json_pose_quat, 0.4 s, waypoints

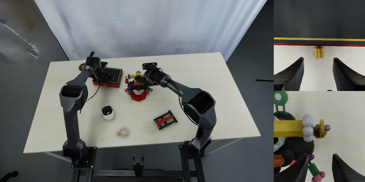R 368 -102 166, 39 -8 -92, -5 -100 7, 32. L 448 207 83, 11 -2 -99, -21 -98 0, 38. Camera -161 4 934, 53 -2 -85, -5 -100 -1
{"right": {"position": [0.368, -0.102, 0.166], "rotation": [0.040, 0.978, -0.017, 0.202], "gripper": 0.032}, "left": {"position": [0.448, 0.207, 0.083], "rotation": [0.004, 0.993, -0.103, 0.057], "gripper": 0.038}}

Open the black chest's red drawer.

{"right": {"position": [0.361, -0.100, 0.185], "rotation": [0.037, 0.979, -0.019, 0.201]}, "left": {"position": [0.445, 0.208, 0.077], "rotation": [0.005, 0.993, -0.105, 0.045]}}
